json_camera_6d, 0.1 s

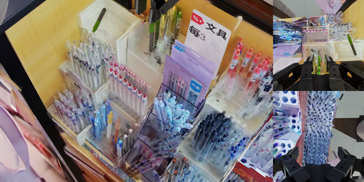R 296 230 577, -2 49 87, -53 73 -43, 85. L 20 -148 646, -5 52 85, -73 -60 32, 24. Camera 914, -1 -48 -88
{"right": {"position": [0.296, 0.230, 0.577], "rotation": [0.847, 0.472, -0.245, -0.532, 0.730, -0.429], "gripper": 0.085}, "left": {"position": [0.020, -0.148, 0.646], "rotation": [-0.679, 0.605, -0.416, -0.732, -0.600, 0.323], "gripper": 0.024}}

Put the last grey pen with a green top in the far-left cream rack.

{"right": {"position": [0.296, 0.230, 0.577], "rotation": [0.847, 0.472, -0.245, -0.532, 0.730, -0.429], "gripper": 0.085}, "left": {"position": [0.025, -0.153, 0.649], "rotation": [-0.682, 0.601, -0.417, -0.730, -0.600, 0.328], "gripper": 0.024}}
